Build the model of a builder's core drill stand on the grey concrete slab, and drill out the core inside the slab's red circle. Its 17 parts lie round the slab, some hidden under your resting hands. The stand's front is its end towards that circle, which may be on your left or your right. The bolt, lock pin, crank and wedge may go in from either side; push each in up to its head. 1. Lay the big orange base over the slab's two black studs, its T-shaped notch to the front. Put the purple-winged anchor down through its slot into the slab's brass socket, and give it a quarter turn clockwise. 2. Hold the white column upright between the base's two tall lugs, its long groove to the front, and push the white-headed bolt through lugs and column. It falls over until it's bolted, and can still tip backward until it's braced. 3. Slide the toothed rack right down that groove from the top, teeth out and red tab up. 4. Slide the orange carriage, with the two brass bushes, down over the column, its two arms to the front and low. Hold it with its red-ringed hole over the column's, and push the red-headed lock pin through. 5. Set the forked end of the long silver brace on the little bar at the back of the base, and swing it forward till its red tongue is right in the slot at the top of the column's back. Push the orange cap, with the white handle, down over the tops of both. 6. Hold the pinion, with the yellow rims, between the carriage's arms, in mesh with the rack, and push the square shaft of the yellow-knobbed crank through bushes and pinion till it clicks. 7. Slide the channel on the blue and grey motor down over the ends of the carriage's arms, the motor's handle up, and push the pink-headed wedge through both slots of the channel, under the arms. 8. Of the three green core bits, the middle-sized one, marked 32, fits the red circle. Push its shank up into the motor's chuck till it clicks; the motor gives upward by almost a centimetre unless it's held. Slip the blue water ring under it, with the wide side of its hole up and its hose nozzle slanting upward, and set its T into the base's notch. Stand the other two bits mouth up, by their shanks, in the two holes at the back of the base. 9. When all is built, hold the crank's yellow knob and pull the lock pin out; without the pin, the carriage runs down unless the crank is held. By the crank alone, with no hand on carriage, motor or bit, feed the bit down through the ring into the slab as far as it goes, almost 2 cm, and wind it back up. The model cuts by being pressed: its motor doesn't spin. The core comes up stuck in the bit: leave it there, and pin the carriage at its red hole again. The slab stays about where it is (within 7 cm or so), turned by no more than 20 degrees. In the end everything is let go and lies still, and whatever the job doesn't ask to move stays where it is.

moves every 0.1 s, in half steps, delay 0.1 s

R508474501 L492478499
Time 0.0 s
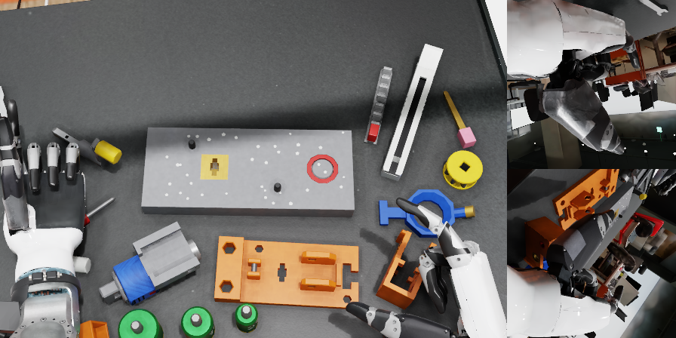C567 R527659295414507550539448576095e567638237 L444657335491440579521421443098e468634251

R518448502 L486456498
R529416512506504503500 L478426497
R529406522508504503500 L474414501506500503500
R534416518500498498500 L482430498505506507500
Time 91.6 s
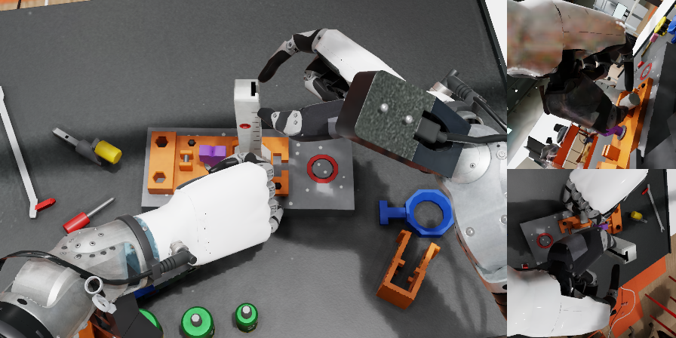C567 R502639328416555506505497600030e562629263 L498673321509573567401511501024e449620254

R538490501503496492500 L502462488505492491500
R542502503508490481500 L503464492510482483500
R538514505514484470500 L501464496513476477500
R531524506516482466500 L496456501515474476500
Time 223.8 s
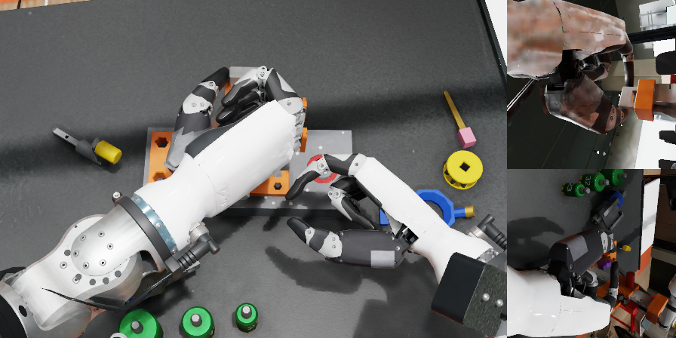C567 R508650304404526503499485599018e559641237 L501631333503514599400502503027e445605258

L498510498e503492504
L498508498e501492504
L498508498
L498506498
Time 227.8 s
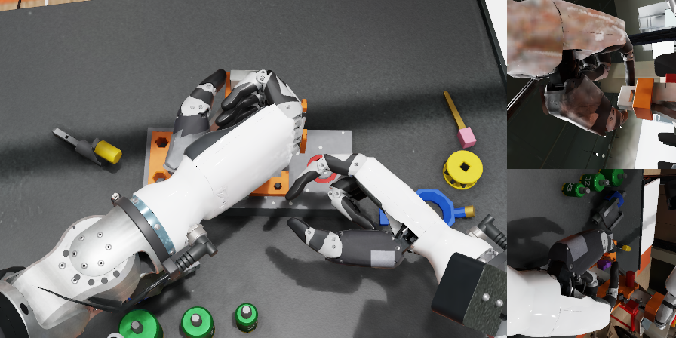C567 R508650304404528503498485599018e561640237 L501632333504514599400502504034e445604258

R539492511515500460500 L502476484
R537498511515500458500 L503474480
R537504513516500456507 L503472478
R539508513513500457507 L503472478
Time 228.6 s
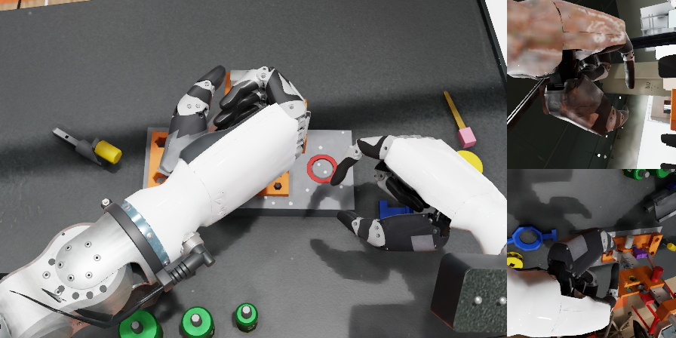C567 R520653307429570509484472595028e570636239 L501624328504514599400502504034e442598256

R544512518514498455511 L498504500e503490506
R546514520514498455509 L498504500e505490507
R548516522514496455511 L496512498
R548516522514496455509 L497518496
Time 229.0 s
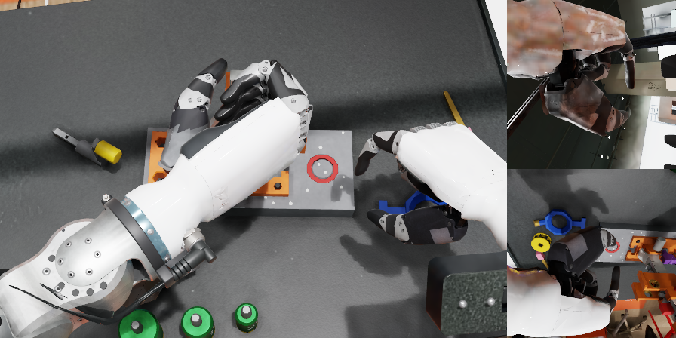C567 R527657309449585513474471592038e573633241 L501623328504513599400502504035e443597256

R552516523514494455511 L498506498
R556520523514496455509
R557522525514494455508
R557522529514494455506
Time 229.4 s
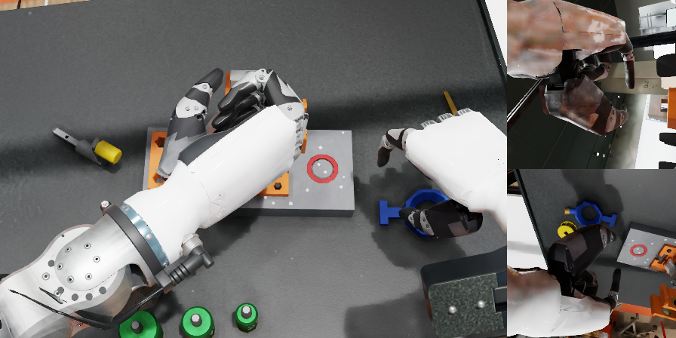C567 R534662311471594517461472588047e577630244 L501624328504515599400502503035e443597256

R558524532512492455505 L502496500
R560526532512492455500
R562528534513490457500
R562528534513488457500
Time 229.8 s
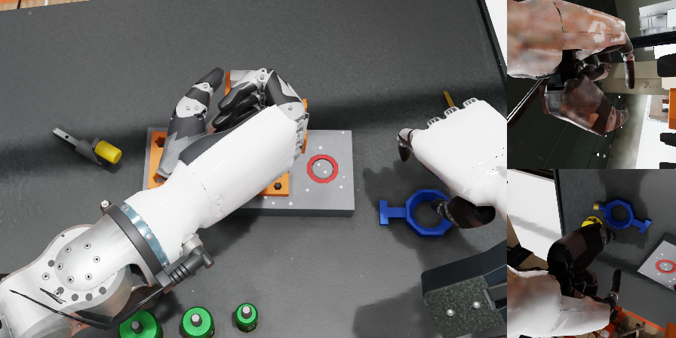C567 R543668315494597522448478583049e579627247 L501624328504514599400502504035e443597256

R562530536513488457500
R558530536513488459500 Le505492507
R545520528510492471500 Le505490507
R539518525509494473500
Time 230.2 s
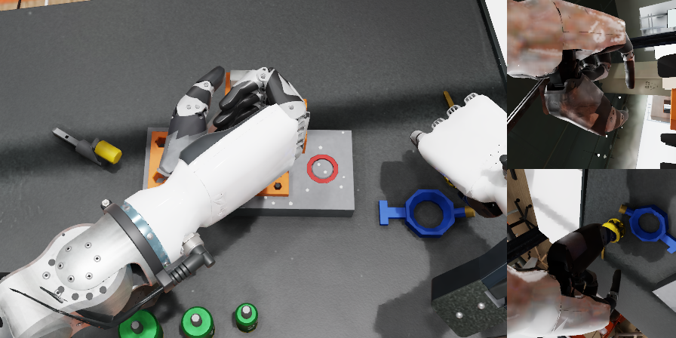C567 R551674319513595528436486576049e579625251 L501623328504513599400502504035e443597257

R535514527511494475500 L496506499
R535514529511494475500
R531510524508496481500
R526506521508498483500
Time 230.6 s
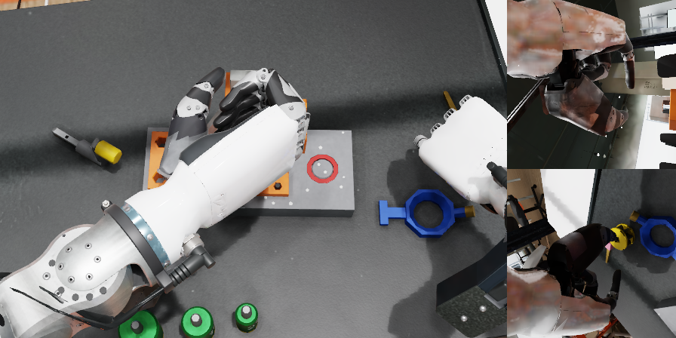C567 R555678322523592533431492572049e579624253 L501624328504514599400502504035e443596257

R522506519508498485500
R520504519510500485500
R522504521510500485500
R521502523512500485500
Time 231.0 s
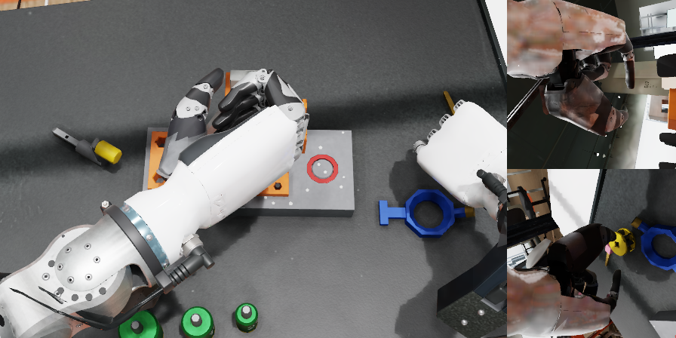C567 R556681323528589536428495569049e578625254 L501624328504514599400502504035e443596257

R522500521510500487500
R518494516507502491500
R516490516507504495500
R512488516506504499500
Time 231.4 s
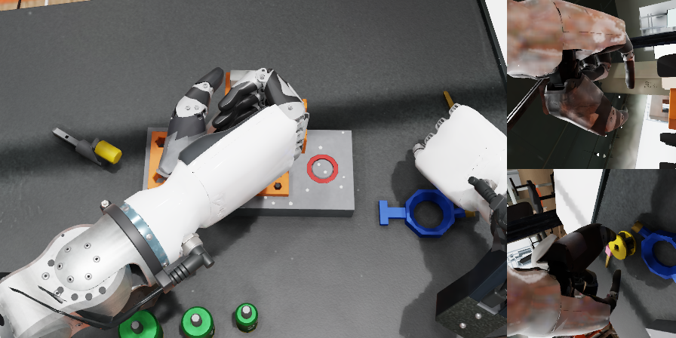C567 R557683323532587538426498567049e577625254 L501624328504514599400502504035e443596257

R514488516506506499500
R514488514504504499500
R513488512504504499500
R509490509
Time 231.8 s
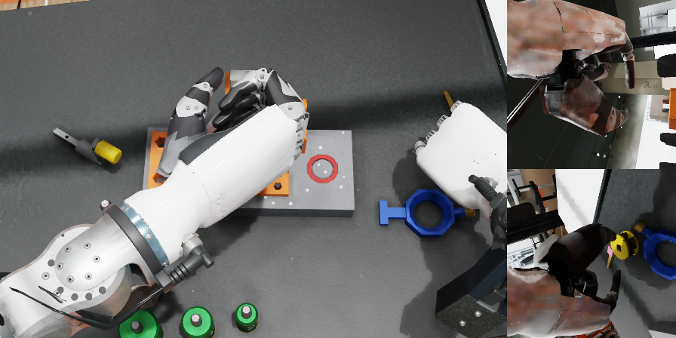C567 R558682325533586539427497568049e577625254 L501624328504514599400502504035e443596257

R505494505
R504496502
hold
hold
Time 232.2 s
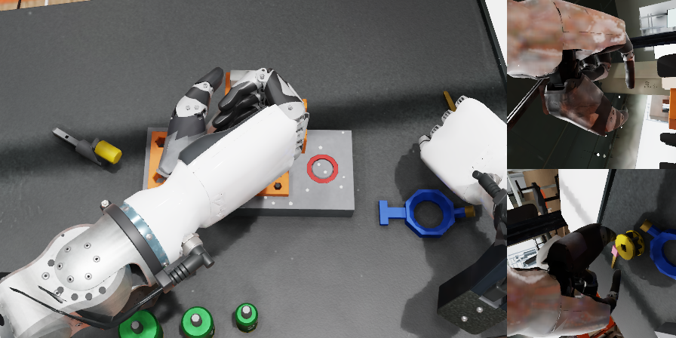C567 R559682325533586539428497569049e577625254 L501624328504514599400502504035e443596257

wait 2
R500508502
R499516504
R503524504
R502532500
